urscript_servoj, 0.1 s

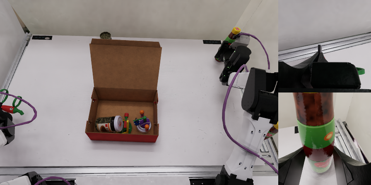R joints -15 137 84 49 0 1, 627 -471 77, 96 -25 -8, -25 -97 0, 51. L joints 28 78 25 34 -35 -31, 275 552 111, 40 88 -27, 90 -31 31, 5. Camera -1 5 702, 51 -4 -86, -2 -100 4
servoj([-0.2587, 2.3949, 1.4630, 0.8502, -0.0064, 0.0106]) # right
rq_move(107) # right
servoj([0.4953, 1.3610, 0.4317, 0.5879, -0.6144, -0.5326]) # left
rq_move(241) # left

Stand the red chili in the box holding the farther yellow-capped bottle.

servoj([-0.2593, 2.3474, 1.4704, 0.8391, -0.0068, 0.0109]) # right
rq_move(225) # right
servoj([0.4952, 1.3667, 0.4488, 0.5252, -0.6144, -0.5319]) # left
rq_move(255) # left
